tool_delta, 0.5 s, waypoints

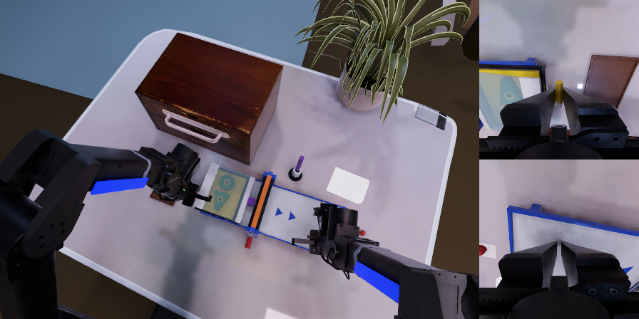R 207 762 73, 3 97 23, -99 0 12, 5. L -165 731 193, 8 99 7, -95 5 32, 10. Camera 803, -2 92 39, 100 2 0

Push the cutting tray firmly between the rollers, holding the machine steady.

R495501501499499500499 L501506521496500500490
